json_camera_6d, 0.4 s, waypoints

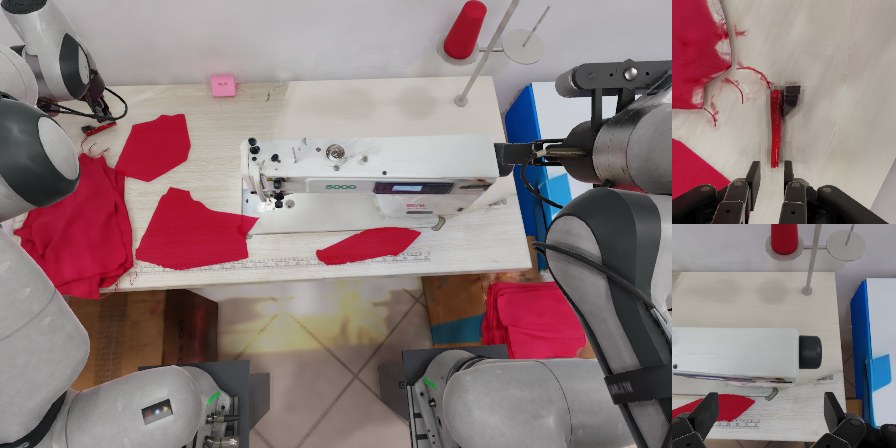R 300 -108 601, -7 -18 98, 100 -6 6, 89. L -566 -267 995, -15 29 94, -47 -86 19, 24. Camera 926, 4 -31 -95
{"right": {"position": [0.300, -0.108, 0.601], "rotation": [-0.044, -0.983, -0.180, 0.996, -0.056, 0.064], "gripper": 0.089}, "left": {"position": [-0.566, -0.267, 0.995], "rotation": [-0.871, 0.414, -0.266, -0.469, -0.862, 0.193], "gripper": 0.024}}

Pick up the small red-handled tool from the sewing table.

{"right": {"position": [0.300, -0.108, 0.601], "rotation": [-0.044, -0.983, -0.180, 0.996, -0.056, 0.064], "gripper": 0.089}, "left": {"position": [-0.578, -0.257, 1.019], "rotation": [-0.887, 0.387, -0.253, -0.439, -0.877, 0.196], "gripper": 0.024}}
